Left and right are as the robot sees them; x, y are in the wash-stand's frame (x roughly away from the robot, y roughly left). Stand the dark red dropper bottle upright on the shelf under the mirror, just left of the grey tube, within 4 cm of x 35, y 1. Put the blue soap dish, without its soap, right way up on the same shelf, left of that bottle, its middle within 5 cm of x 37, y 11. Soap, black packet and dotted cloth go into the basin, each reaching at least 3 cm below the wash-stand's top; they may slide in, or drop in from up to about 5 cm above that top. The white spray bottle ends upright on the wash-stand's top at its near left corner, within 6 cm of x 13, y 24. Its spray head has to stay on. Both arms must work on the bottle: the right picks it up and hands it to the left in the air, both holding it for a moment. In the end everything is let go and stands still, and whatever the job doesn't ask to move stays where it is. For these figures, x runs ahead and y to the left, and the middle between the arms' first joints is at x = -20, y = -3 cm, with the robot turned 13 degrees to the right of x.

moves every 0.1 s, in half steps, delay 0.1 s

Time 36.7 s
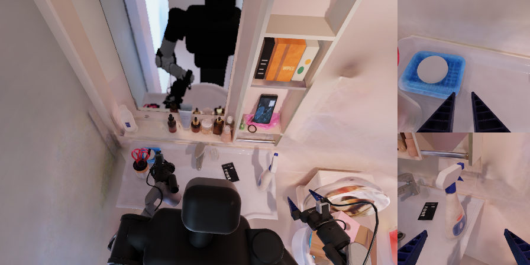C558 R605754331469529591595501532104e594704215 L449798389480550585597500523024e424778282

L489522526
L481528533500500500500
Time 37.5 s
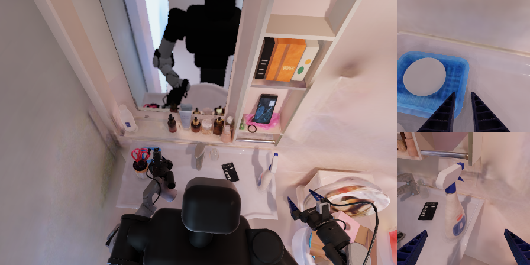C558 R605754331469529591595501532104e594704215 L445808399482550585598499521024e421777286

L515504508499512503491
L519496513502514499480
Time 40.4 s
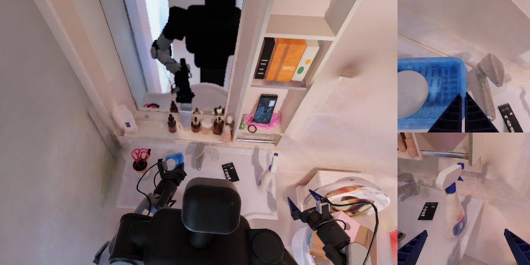C558 R605754331469529591595501532104e594704215 L480783376536531588577437491006e412772266

L529512399462514420495
L519538425452504421495e464452452
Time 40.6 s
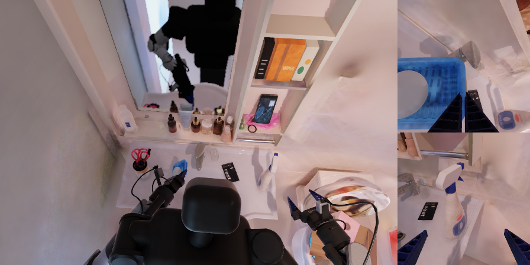C558 R605754331469529591595501532104e594704215 L484781365550527582554416495006e406766258

L511550446444494421495e478470476
L501530477440482420495
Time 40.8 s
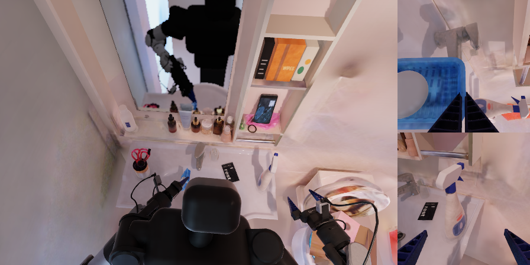C558 R605754331469529591595501532104e594704215 L486785358559525577526404511006e402761254

L500516492436476422495
L499500503442474428495
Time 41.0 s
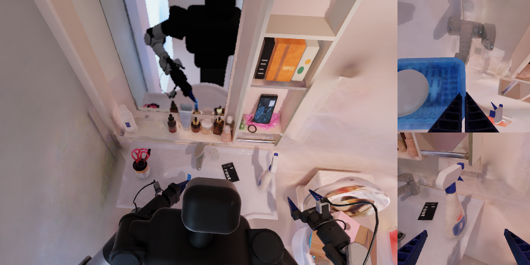C558 R605754331469529591595501532104e594704215 L486788356561526575496406535006e402760252

L498502501446476435495
L498502501460482452495
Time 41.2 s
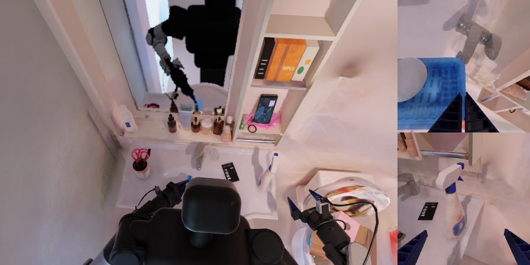C558 R605754331469529591595501532104e594704215 L486787356561526575469420552006e404761250

L498504501472488465495
L498502501486494481495
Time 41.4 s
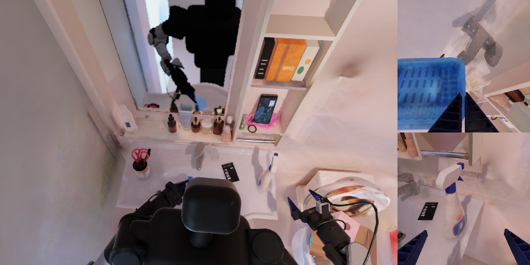C558 R605754331469529591595501532104e594704215 L486787357561526575454434559006e406761249

L500504500494498495495e515504489
Le515504489
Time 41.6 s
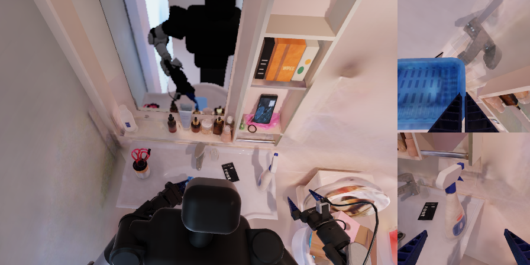C558 R605754331469529591595501532104e594704215 L486788357561526575450438561006e406762249

hold
hold
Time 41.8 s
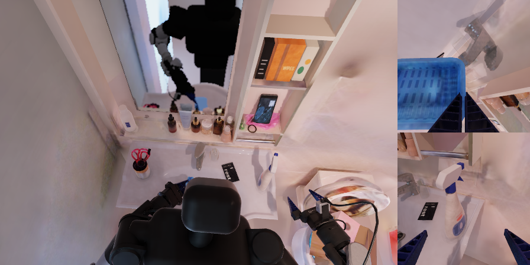C558 R605754331469529591595501532104e594704215 L486788357561526575450439561006e407762248

hold
L497482503516500512495
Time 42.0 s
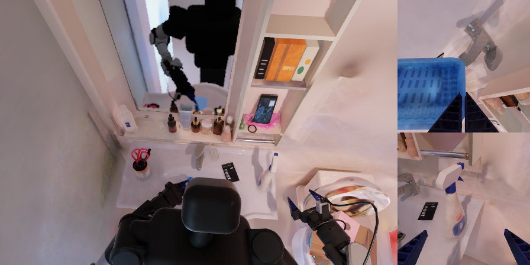C558 R605754331469529591595501532104e594704215 L486788357561526575450439561006e407762248

L493466504530502522495
L492446507549502535495
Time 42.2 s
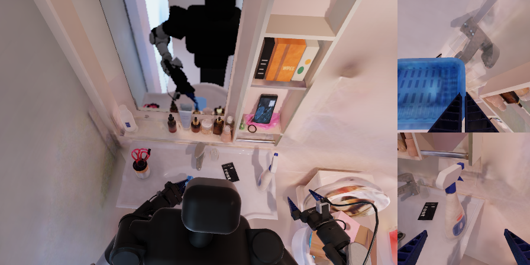C558 R605754331469529591595501532104e594704215 L485785357559524577454431556006e407762247

L488434508561500548495
L485424511567496554495
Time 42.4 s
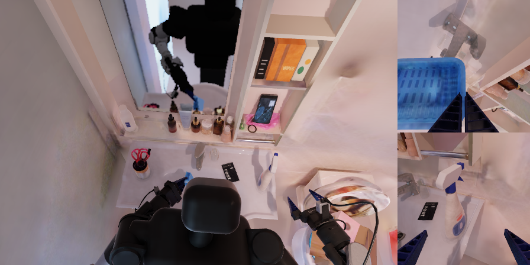C558 R605754331469529591595501532104e594704215 L484779358556517581467415541006e407761246

L481420514571494560495
L478420515570488562495
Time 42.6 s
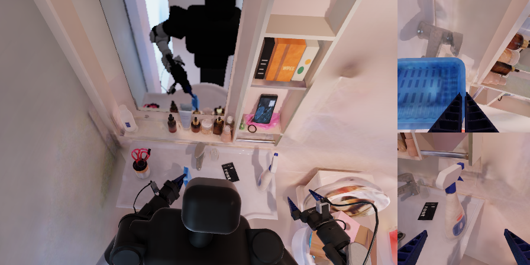C558 R605754331469529591595501532104e594704215 L482771359553507585487402516006e408760244

L474422518568484565495
L470426524565478566495
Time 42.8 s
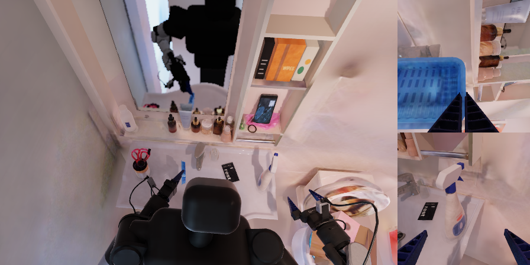C558 R605754331469529591595501532104e594704215 L480763361548496588511401490006e411761243

L465426530563474568495
L459430544556468573495
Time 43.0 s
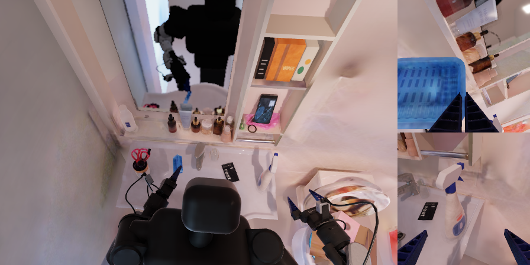C558 R605754331469529591595501532104e594704215 L477756363543487589537412469006e415763242

L455430558550464574495
L446440582535462573495
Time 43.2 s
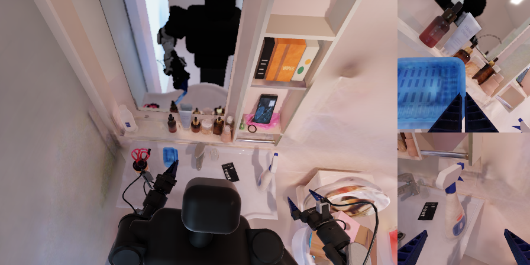C558 R605754331469529591595501532104e594704215 L473749368537480591564434460006e419766244

L437452601524460570495
R486516509500508500500 L436466610503464564495
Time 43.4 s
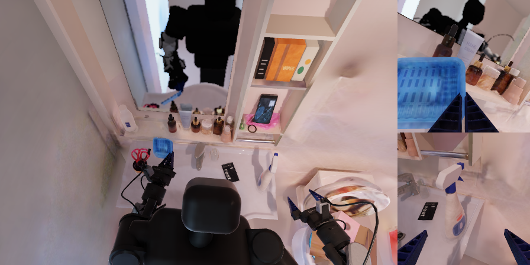C558 R605754331469529591595501532104e594704215 L467744378529479593584459464006e422771251

R474532517502516499500 L437484614483466560495
R450554526504524501500 L455488590465474549495e483512679
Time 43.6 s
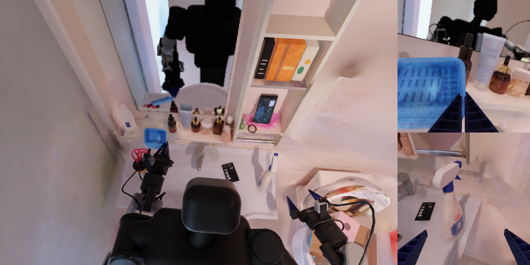C558 R605756332473529592596500528104e593705214 L460743389521488597595479477006e420775265

R440568536505532503500 L471498568452480536495e504492696
R425578542508534506494 L488506543445490524495e511466698
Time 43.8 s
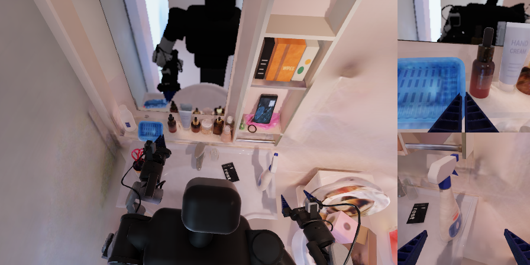C558 R601763335484528595598498517104e590711212 L456744398513504599599492488006e418776283

R421584543510536505494 L491510532439494519495e513438695
R423576541510536505495 L494508527449498512495e515434655
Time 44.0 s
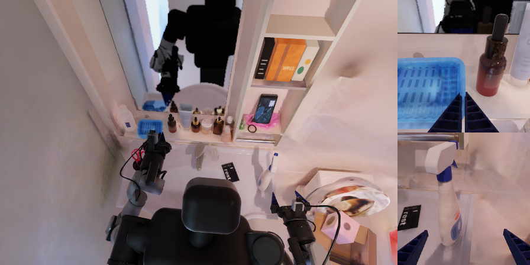C558 R594772339497526597600498504100e585722211 L455746401509526596600497492006e419772301

R426564538508534504500 L495504525460498506495
R440546529506526505500 L495518516476498503495
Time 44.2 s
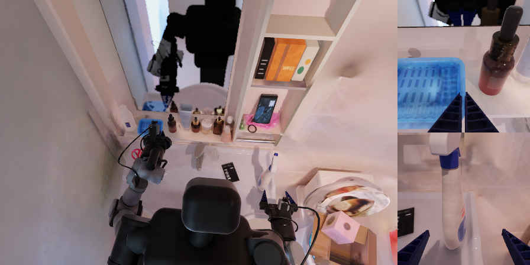C558 R588780343510523597599497490098e576737212 L454747403507543590600499493006e421766315

R452532521504520505500 L499524511490500503495
R478518509501512502500 L499522503e484496497
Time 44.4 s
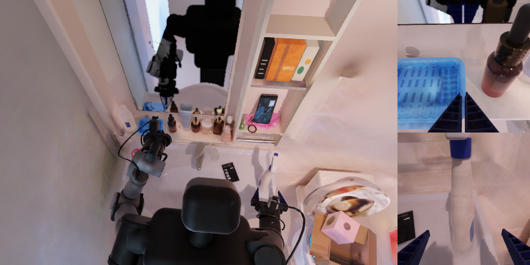C558 R582784345518521596598499482097e566747213 L454749405506548587600499493006e421763319

R490506503 L500510500e485494498
hold
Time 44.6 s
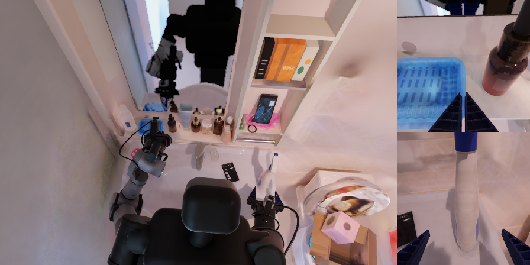C558 R580785346521521595598500478097e561750214 L454751405506549587600499493006e420763319

hold
hold
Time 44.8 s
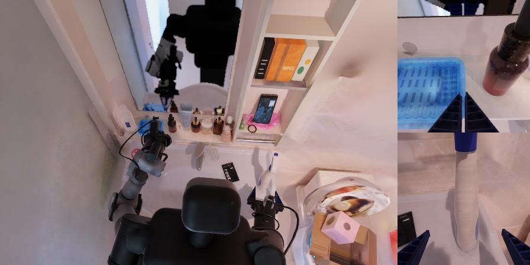C558 R580785346521521595598499478097e561750214 L454751405506549587600500493006e420763319

R503504518500500500493 L502502499500500500517
R509506535500500500493 L500500500500500500517
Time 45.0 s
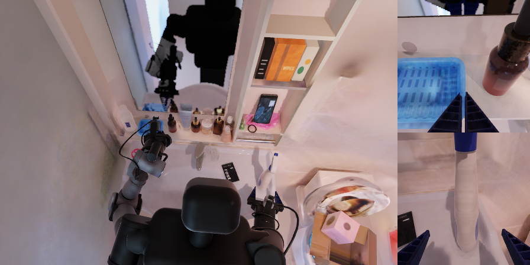C558 R580785347522521595598499478096e562750215 L454751405506549587600500493007e420763319

R513506555500498500485 L500500500500500500513
R516508566500498500488
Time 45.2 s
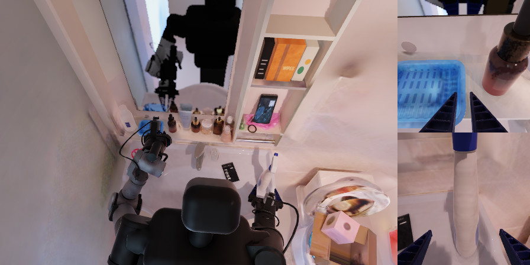C558 R581786351521521595598500478089e566754219 L454751405506549587600500493021e420763319

R516506564502498499486 L498480488e477478513
R515506556502500499492 L497462478e472464525
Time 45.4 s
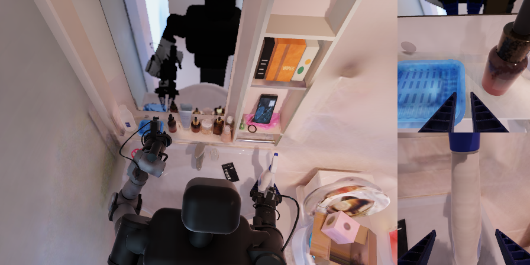C558 R583787357521521596598500479079e572758224 L454750405506550587600499493022e419762320

R514506544499500498490 L499456471
R510504539499500498493 L500462466
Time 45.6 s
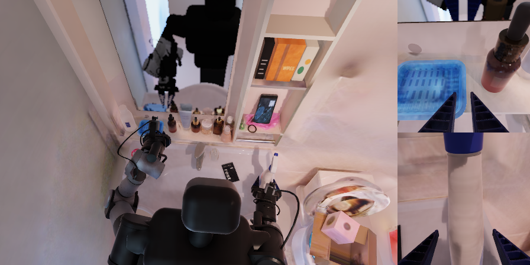C558 R584788363521521596598500479072e575762230 L454747402506550586600500494022e416759322

R507502521500500500460 L500476479e464464511
R502500508500500500460 L499490496e464470505
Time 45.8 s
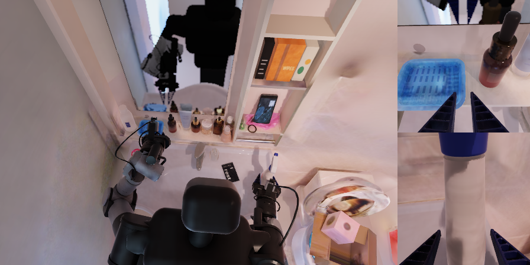C558 R585788366521521596598500479061e577763233 L454744399506550587600499494022e414756323

R502500499500500500467
R502498499500500500477
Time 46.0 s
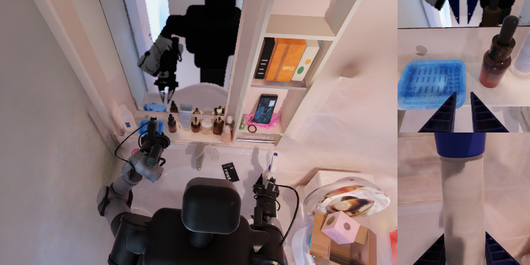C558 R585788366521521596598500479043e578763233 L453743399506549587600500494022e411754323

R502498499500500500479 Le473476502
R502498499500500500480 Le465468501
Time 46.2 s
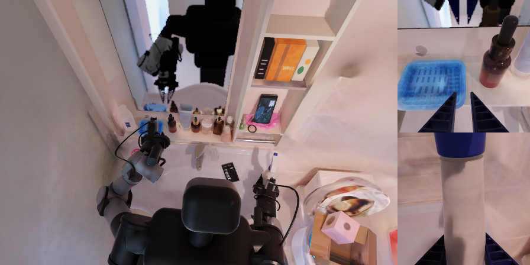C558 R585788366521521596598500479041e578763233 L454743399506549587600499493022e409753323

R502498499500500500480
hold
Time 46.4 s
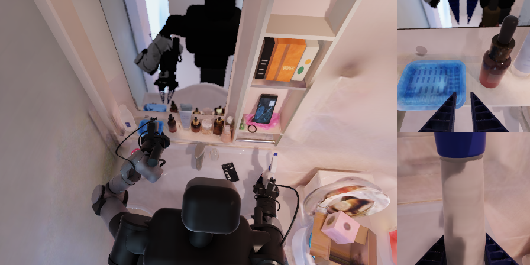C558 R585788366521521596598500479041e578763233 L453743399506549587600500493022e407750323

R497482497 Le468466499
R492466494 Le460456500
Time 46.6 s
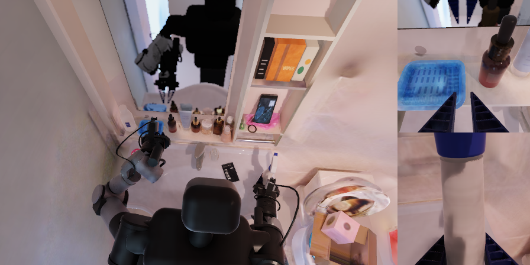C558 R585788366521522595598500479041e578763233 L454743399506549587600500493022e406749323

R481458493
R476464491
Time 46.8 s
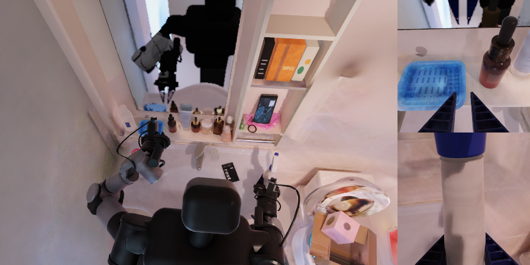C558 R585785365521522595598500478041e579762233 L453743399506549587600500493022e403746323

R482480495 Le477470499
R490488501 Le477470499
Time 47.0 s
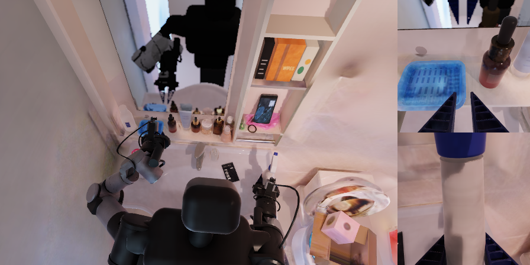C558 R583783364521522595598500478041e579762232 L454743399506549587600500493022e402746323

R497492503
R497492503
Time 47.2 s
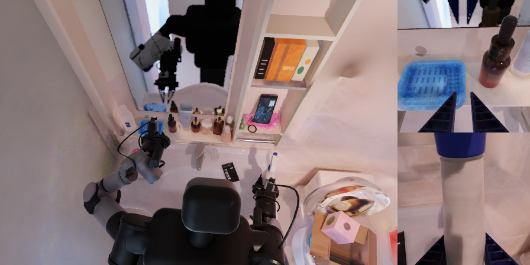C558 R583783364521522595598500478041e579761232 L453743399506549587600500493022e401744323

R497492503
R497492503
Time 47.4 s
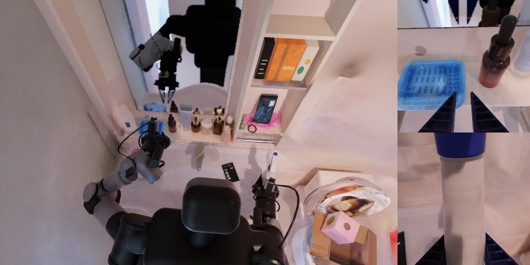C558 R583783364521522595598500478041e579761232 L454743399506549587600500493022e401744323

R497492503
R499496503
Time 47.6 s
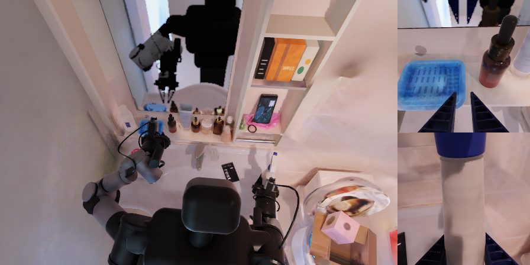C558 R582782364521522595598500479041e579761232 L454743399506549587600500493022e400743323

hold
hold
